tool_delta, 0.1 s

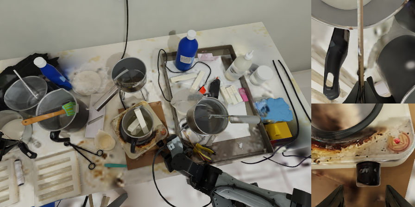R 48 741 80, -54 66 53, 80 19 57, 44. L -516 639 91, 15 94 30, 24 -33 91, 4. Camera 794, 1 93 36, 100 -1 0

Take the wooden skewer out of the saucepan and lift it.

R498500501480498481499 L500500500500500500497
